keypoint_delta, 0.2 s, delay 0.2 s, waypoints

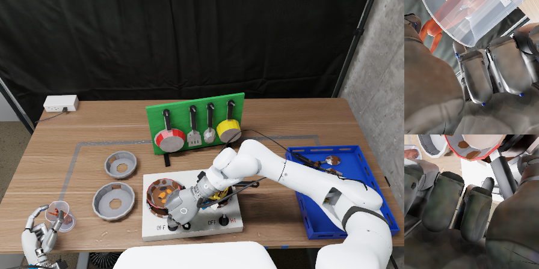R -80 918 469, -34 78 53, 84 0 54, 35, tips -64 -141 233, -61 -186 234, -30 -144 134, -9 -147 130, 10 -154 122. L -476 902 460, 39 0 92, -92 2 39, 47, tips -65 140 226, -64 197 226, -30 153 127, -9 155 123, 10 161 115. Camera 1013, 0 75 66, 100 0 0

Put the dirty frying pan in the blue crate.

R497504502530501518472502480t505490497i505512497m500500500 L500500500496501502504501498t500501500i500500500r500500500
